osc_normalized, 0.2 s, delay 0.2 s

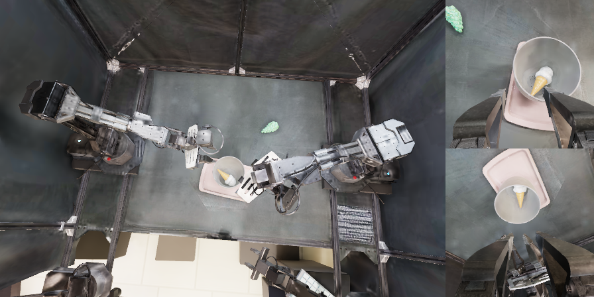R -121 -50 295, 11 16 -98, -80 60 1, 24. L -23 69 169, -2 -72 -69, -99 -6 10, 44. Camera -266 21 1058, 29 2 -96, 8 -100 1

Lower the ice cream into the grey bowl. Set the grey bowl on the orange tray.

[0.000, 0.000, 0.000, 0.000, 0.000, 0.000, 0.19, 0.002, -0.007, -0.005, 0.000, 0.000, 0.000, -0.45]
